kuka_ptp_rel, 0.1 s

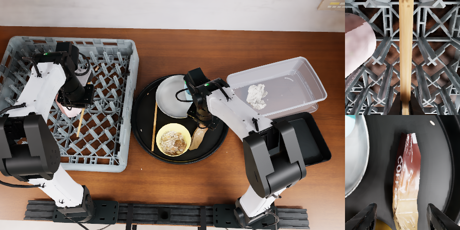R joints 26 100 68 -53 6 55, 304 -122 79, 13 -5 -99, -47 -88 -1, 49. L joints 6 102 80 -67 -2 6, 327 282 124, 1 2 -100, -1 -100 -2, 7. Camera -47 -32 912, 40 2 -92, 3 -100 -1

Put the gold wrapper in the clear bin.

R: PTP_REL {A1 0.06, A2 -0.05, A3 -0.12, A4 0.02, A5 0.08, A6 0.00}
R: GRIP(48.4)
L: PTP_REL {A1 0.02, A2 0.00, A3 -0.01, A4 0.01, A5 0.00, A6 -0.16}
L: GRIP(0.0)
